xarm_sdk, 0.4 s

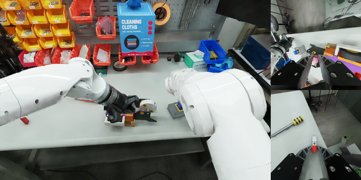R 431 -341 13, -21 -51 -84, -92 38 0, 15. L 465 -15 141, 14 -52 -84, 17 85 -50, 13. Camera 96 17 658, 68 -8 -73, -12 -99 0
right.set_servo_cartesian([431.5, -341.4, 13.5, -179.9, -33.1, -112.6])
right.set_gripper_position(153)
left.set_servo_cartesian([465.0, -14.8, 140.8, -149.4, 12.2, 175.8])
left.set_gripper_position(134)

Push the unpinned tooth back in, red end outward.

right.set_servo_cartesian([430.9, -340.8, 23.6, -179.0, -32.8, -113.4])
right.set_gripper_position(0)
left.set_servo_cartesian([465.1, -14.7, 140.6, -149.4, 12.3, 175.7])
left.set_gripper_position(0)
